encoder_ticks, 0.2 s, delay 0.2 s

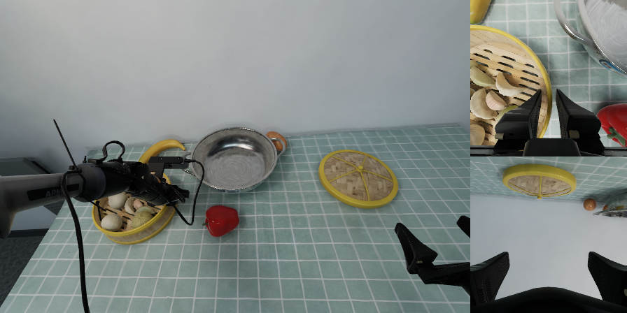R joints 0 0 0 1 16 -4, 185 -292 181, 97 3 -23, -5 100 -6, 99. L joints -11 99 -49 -2 23 -5, 354 244 49, 36 -2 -93, -8 -100 -1, 25. Camera 28 27 548, 69 5 -72, -1 -100 -7
2051,2053,2051,2060,2230,2001,99,1925,3175,1492,2029,2307,1995,25

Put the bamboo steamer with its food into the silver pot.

2051,2053,2051,2060,2230,2001,99,1927,3174,1503,2019,2290,2006,24
